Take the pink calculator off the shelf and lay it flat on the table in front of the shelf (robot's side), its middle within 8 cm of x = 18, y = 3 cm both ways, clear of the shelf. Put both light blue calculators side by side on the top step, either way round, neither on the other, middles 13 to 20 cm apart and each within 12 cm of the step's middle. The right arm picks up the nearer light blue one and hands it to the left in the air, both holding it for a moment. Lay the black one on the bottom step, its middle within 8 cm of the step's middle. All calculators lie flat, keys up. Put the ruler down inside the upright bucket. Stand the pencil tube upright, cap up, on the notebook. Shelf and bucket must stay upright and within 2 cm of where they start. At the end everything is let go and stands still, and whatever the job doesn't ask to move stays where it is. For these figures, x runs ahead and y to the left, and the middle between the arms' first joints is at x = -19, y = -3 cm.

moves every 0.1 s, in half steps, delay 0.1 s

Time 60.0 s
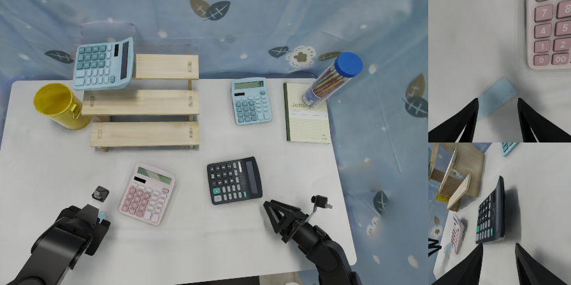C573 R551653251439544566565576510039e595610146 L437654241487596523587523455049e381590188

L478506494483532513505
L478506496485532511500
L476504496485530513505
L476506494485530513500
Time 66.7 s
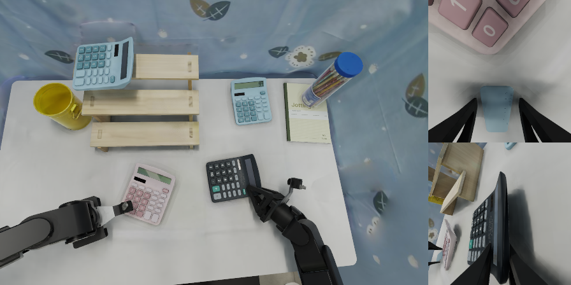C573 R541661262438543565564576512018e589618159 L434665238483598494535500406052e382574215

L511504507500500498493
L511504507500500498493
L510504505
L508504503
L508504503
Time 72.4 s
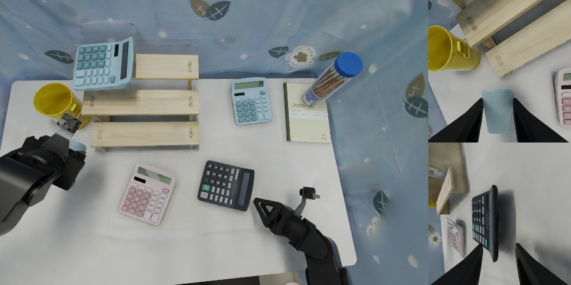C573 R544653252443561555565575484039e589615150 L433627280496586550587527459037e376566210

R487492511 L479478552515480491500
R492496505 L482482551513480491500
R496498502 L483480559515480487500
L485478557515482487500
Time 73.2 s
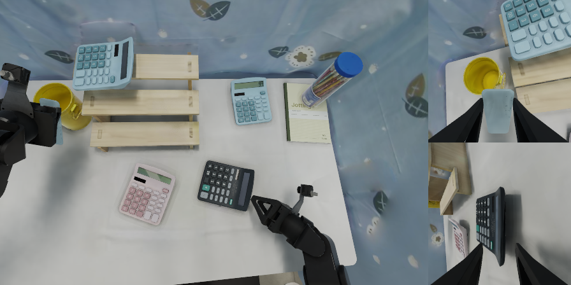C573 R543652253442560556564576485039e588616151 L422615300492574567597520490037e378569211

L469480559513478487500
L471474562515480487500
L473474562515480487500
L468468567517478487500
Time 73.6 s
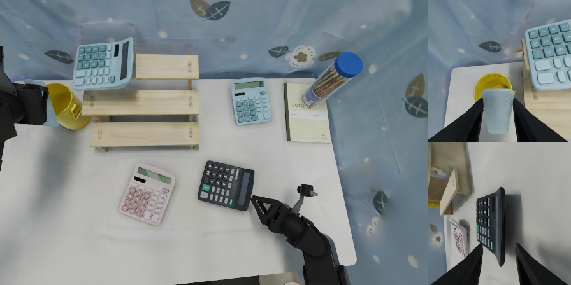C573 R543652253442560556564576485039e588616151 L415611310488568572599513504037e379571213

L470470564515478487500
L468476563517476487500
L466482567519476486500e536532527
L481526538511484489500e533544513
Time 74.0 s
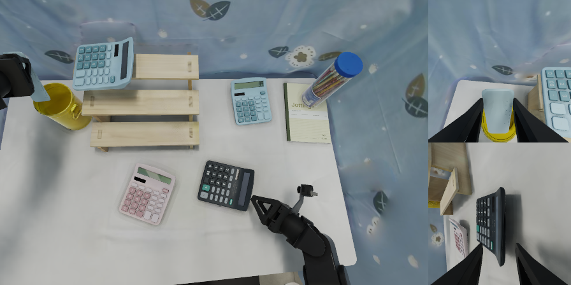C573 R543652253442560556564576485039e588616151 L408605321481559578598505520037e383573216

L495566510503490492500
L503574488494496495500
L509578487494498497500
L513572489
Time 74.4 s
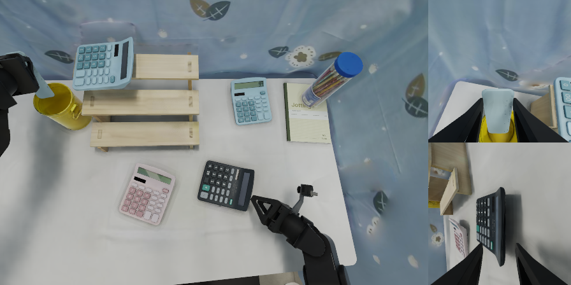C573 R543652253442560556564576485039e588616151 L405611323478556580597501526037e386579217

L515568489
L513578485492500495500
L511566491
L507558491
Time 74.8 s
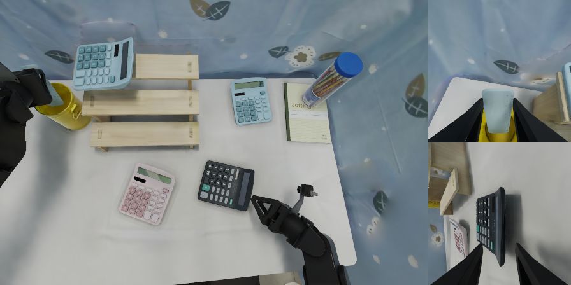C573 R543652253442560556564576485039e588616151 L406620322479556580597501525037e388583215

L509558491496498496500
L510548495e521532494
L511548493496498496500
L509544493
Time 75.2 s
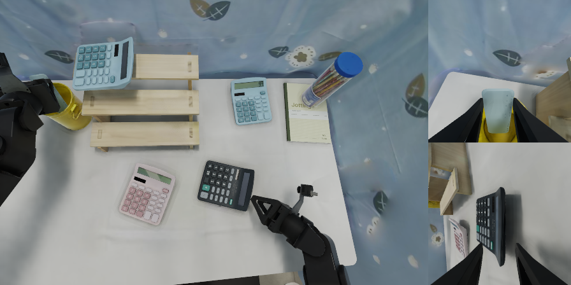C573 R543652253442560556564576485039e588616151 L407628320479556580597501525037e389586214

L506536497
L506532497
L508532497
L510534495
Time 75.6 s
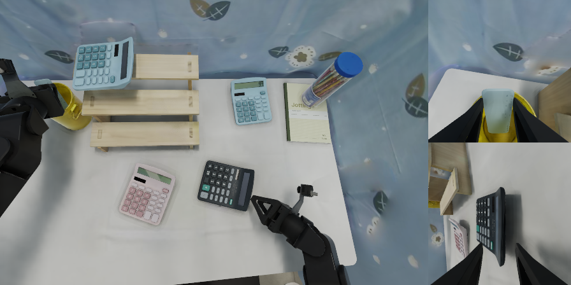C573 R543652253442560556564576485039e588616151 L406632320479556580597501525037e390588213

L508534495
L510530495
L508524497496498496514
L508516499498498496514
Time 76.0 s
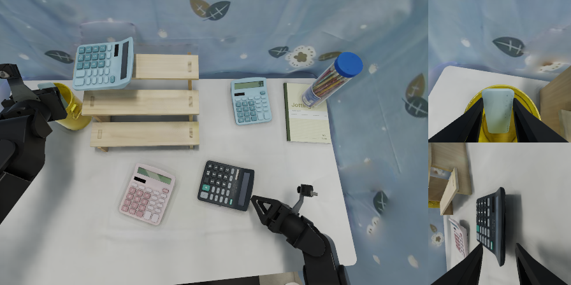C573 R543652253442560556564576485039e588616151 L407634319479556580597501525038e391589213

L508516499498498496509
L510516499
L510516499
L508514499
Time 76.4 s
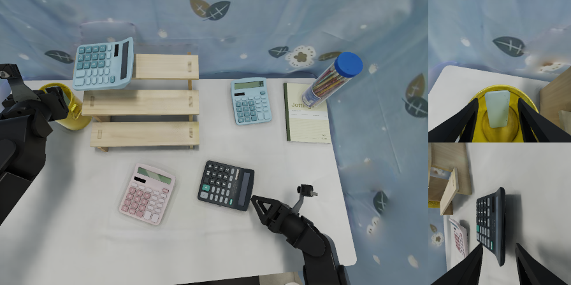C573 R543652253442560556564576485039e588616151 L407635320479557580597500526049e392590213

L502508498
hold
hold
hold
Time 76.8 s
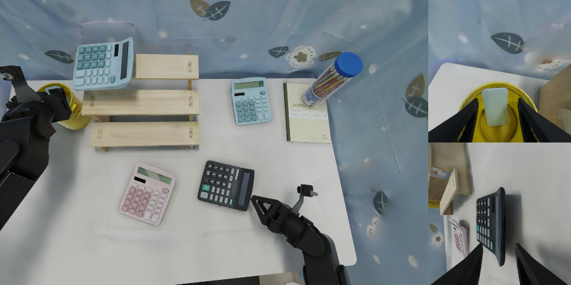C573 R543652253442560556564576485039e588616151 L408636319479557579597500526049e392590213

hold
R496504504 L502492498
R491508507500502498500 L502484496
R483518515 L503462490
R474528518 L505440484
R476538522 L505430468506504503500
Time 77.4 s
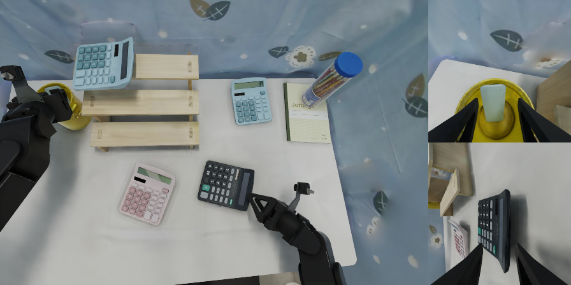C573 R540652255443559557564575486039e586617153 L410634318480560578596498527049e392590212

R478544520 L494432453506502505500
R482538517 L500448436
R485534511 L510456433504504504500
R493526505 L510468453504504502500
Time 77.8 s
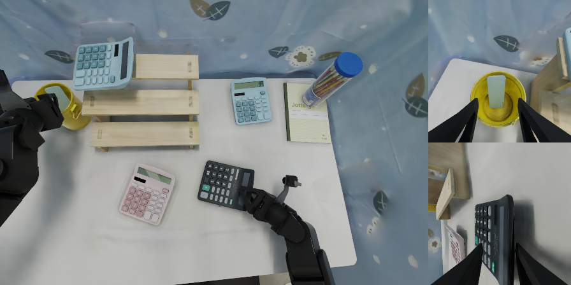C573 R535657260443559557564575485039e583620158 L410626309479559578596499527049e387588207

R498520502498500500494 L507470461
R500516500498502500494 L501470460
R500514498 L500470458
R500512498 L497472468e484494473
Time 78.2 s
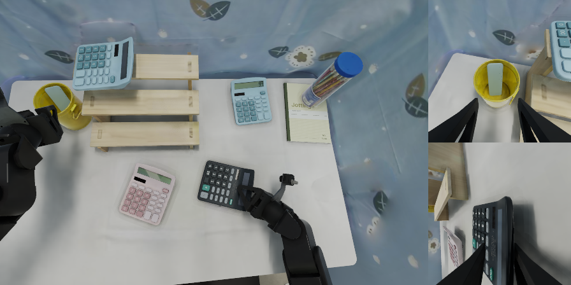C573 R534659261443559557564576485033e582621159 L413623300480559578596498527049e384588202

R502512498 L498476474e488496477
R502512500 L498480476
R500510500 L496480480
R500504500 L491482487
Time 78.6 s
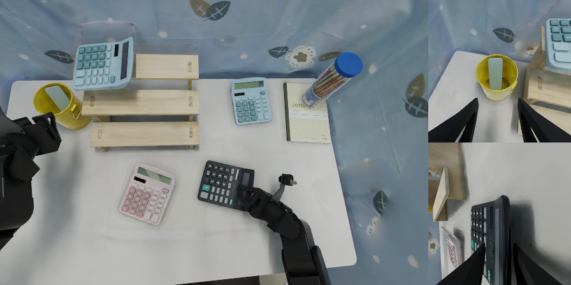C573 R534660261443560557564575484033e582621159 L414621296480559579596498526049e383588198

R500502500500500500466 L489486491
R500502500500500500466 L488488495
R500502500498500500481 L488486495
R500502500498500500484 L488486495
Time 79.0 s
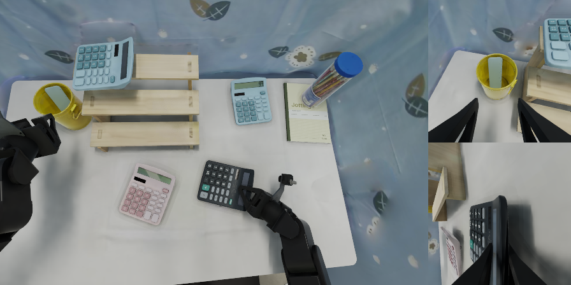C573 R534660261444560557564575484017e582621159 L415620295480558579597498526049e382588198

R500500500500500500484 L488486495
R500500500500500500484 L492492497
R500498498 L498496500
R500496498
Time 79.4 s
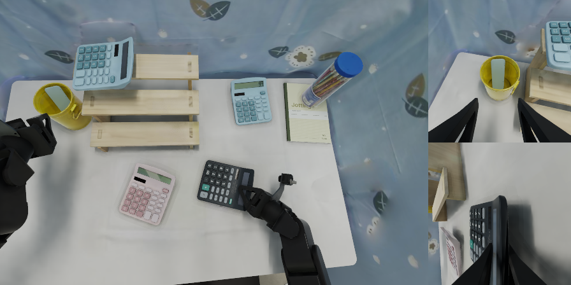C573 R534660261444560557564575484017e582621159 L413619295479558579597499526049e381587197

R500490500
R500484500
R500486498
R500484500
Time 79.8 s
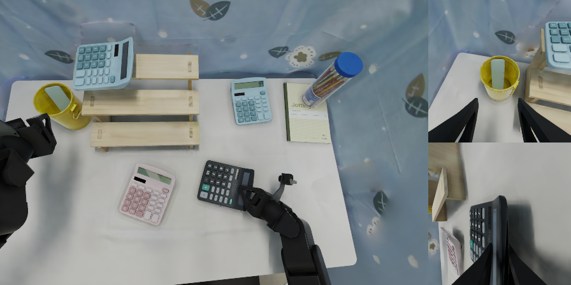C573 R535660261444561556564575483017e581621160 L413619295479557579597499526049e381587197

R500482500
R498484500
R498484500
R500486500
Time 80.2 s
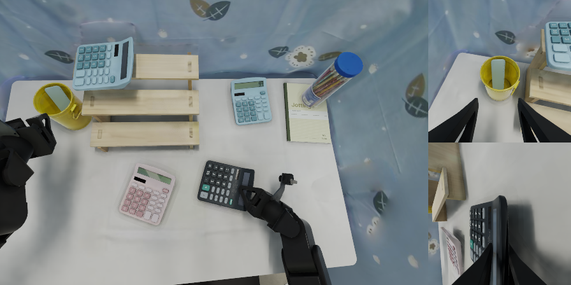C573 R535659261444561556564575483017e581621160 L413619295479557579597499526049e381587197

R500486500
R500488500
R500488500
R500492498
R500496498
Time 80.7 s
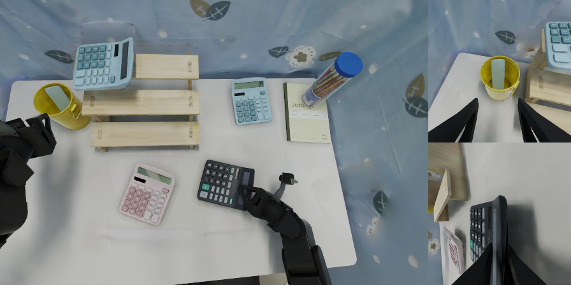C573 R534658261444560557564575484017e581621160 L413619295479557579597499526049e381587197

hold
hold
hold
R500492498
R498482500
